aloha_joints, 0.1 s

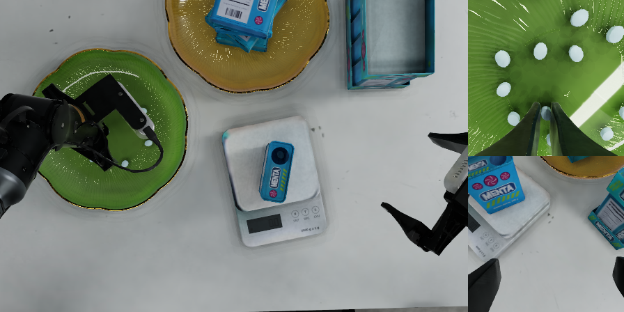R joints -20 73 -40 47 59 -98, 259 -242 157, 37 52 -77, 81 -59 -1, 99. L joints -13 112 -67 -4 48 42, 341 202 17, 0 -2 -100, -81 -59 1, 8. Camera 288 -29 805, 0 2 -100, -4 -100 -2
[-0.225, 1.956, -1.172, -0.074, 0.837, 0.742, 0.08, -0.353, 1.276, -0.702, 0.819, 1.028, -1.715, 0.99]

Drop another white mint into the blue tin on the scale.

[-0.234, 1.932, -1.185, -0.071, 0.874, 0.730, 0.03, -0.353, 1.276, -0.702, 0.819, 1.028, -1.715, 1.00]
